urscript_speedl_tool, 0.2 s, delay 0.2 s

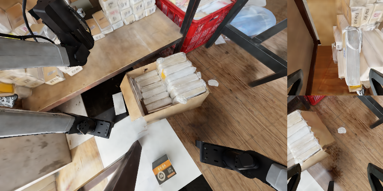R 412 123 116, 9 87 48, 98 2 -21, 98. L -383 189 356, -88 1 48, -1 100 -2, 98. Camera 446, -9 95 30, 100 9 0

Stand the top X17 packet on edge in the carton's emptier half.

speedl(in_tool([0.000, 0.000, 0.000, 0.00, 0.00, 0.00]), a=5) # right
rq_move(0) # right
speedl(in_tool([0.009, 0.049, 0.107, 0.00, -0.05, -0.01]), a=5) # left
rq_move(0) # left
